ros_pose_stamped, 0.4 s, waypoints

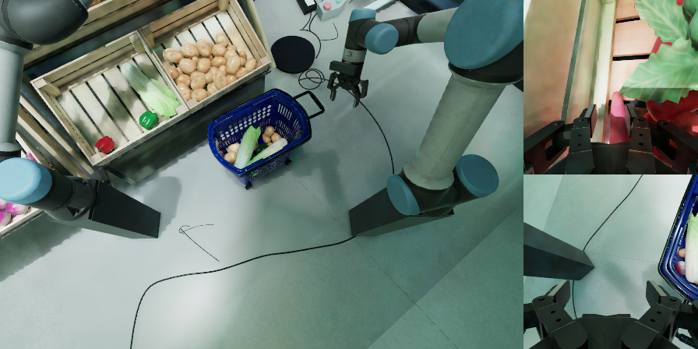R 366 -352 618, -52 1 -86, 57 75 -33, 85. L 1021 453 906, 80 -1 -59, -53 -48 -70, 34. Camera -221 -29 1475, 33 -1 -94, -1 -100 0
right_pose: {position: {x: 0.3663, y: -0.3521, z: 0.6180}, orientation: {x: -0.341, y: -0.901, z: 0.089, w: 0.254}}
right_gripper: {position: 0.0845}
left_pose: {position: {x: 1.0207, y: 0.4530, z: 0.9061}, orientation: {x: -0.766, y: 0.458, z: -0.391, w: 0.225}}
left_gripper: {position: 0.0337}

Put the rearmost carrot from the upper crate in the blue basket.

right_pose: {position: {x: 0.3661, y: -0.3520, z: 0.6180}, orientation: {x: -0.341, y: -0.901, z: 0.090, w: 0.254}}
right_gripper: {position: 0.0850}
left_pose: {position: {x: 1.0234, y: 0.4552, z: 0.9018}, orientation: {x: -0.767, y: 0.459, z: -0.388, w: 0.225}}
